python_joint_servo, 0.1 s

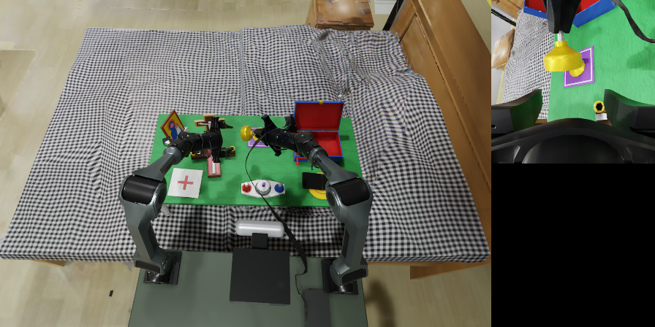R joints 20 118 -81 78 27 3, 482 -6 443, 52 65 -55, 43 36 83, 10. L joints -11 110 -69 -71 29 -35, 455 98 437, 53 -58 -61, -78 -6 -62, 76. Camera -138 21 1347, 47 1 -88, 5 -100 2
right.servo_j([0.357, 2.056, -1.409, 1.353, 0.475, 0.059])
right.gripper.move(0.010)
left.servo_j([-0.199, 1.915, -1.203, -1.243, 0.503, -0.606])
left.gripper.move(0.076)

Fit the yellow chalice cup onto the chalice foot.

right.servo_j([0.357, 2.054, -1.412, 1.388, 0.499, 0.049])
right.gripper.move(0.004)
left.servo_j([-0.214, 1.901, -1.213, -1.374, 0.533, -0.551])
left.gripper.move(0.077)
